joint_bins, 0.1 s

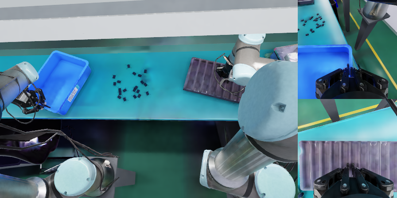R joints 77 -80 129 -139 -90 3, 450 -272 34, 0 0 -100, 27 96 0, 12. L joints 124 -80 121 -117 -104 -32, 295 583 61, -7 -34 -94, -93 36 -6, 5. Camera 2 3 867, 38 10 -92, 4 -99 -9

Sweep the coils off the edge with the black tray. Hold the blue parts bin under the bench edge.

129 126 127 131 128 129 0 128 126 127 131 128 128 1
